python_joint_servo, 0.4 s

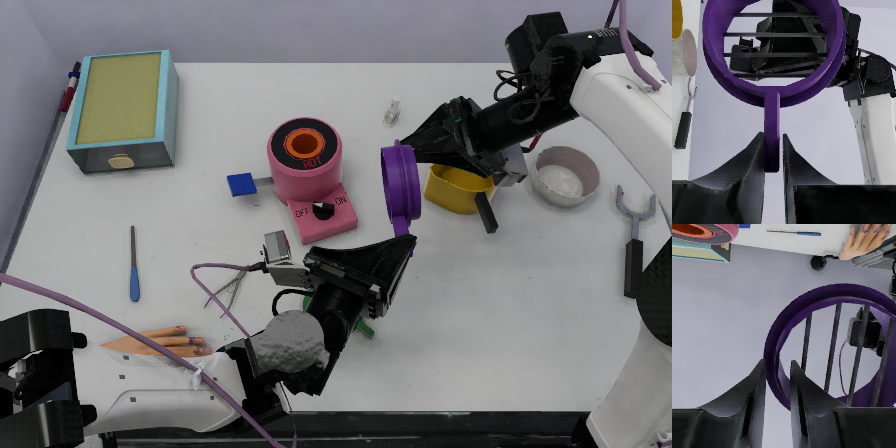R joints 10 111 100 -68 -48 98, 364 -88 230, 0 76 -65, -99 -9 -10, 14. L joints -70 94 33 66 -42 -91, 234 -65 220, 89 -45 8, -3 11 99, 10. Camera -35 16 727, 51 -1 -86, -1 -100 1
right.servo_j([0.179, 1.945, 1.747, -1.195, -0.846, 1.709])
right.gripper.move(0.014)
left.servo_j([-1.223, 1.640, 0.577, 1.153, -0.735, -1.589])
left.gripper.move(0.010)

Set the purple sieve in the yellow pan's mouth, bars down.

right.servo_j([0.085, 1.963, 1.769, -1.298, -0.858, 1.576])
left.servo_j([-1.222, 1.641, 0.574, 1.178, -0.734, -1.591])
left.gripper.move(0.000)
